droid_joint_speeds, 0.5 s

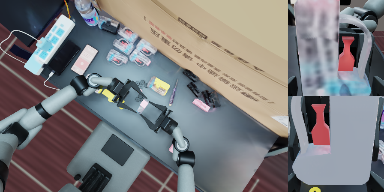R joints -32 33 -59 -68 50 -36 -62, 445 6 116, -1 100 0, 100 1 0, 55. L joints -5 34 -18 -95 30 -10 -74, 446 34 136, 0 -100 0, -100 0 1, 64. Camera 441 -2 834, 6 6 -100, 59 -81 -1

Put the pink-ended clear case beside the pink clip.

[-0.38, 0.43, -0.31, -0.35, -0.22, 0.34, 0.29, 0.50, 0.11, 0.94, 0.15, -0.73, 0.04, 0.28, 0.25, 0.01]
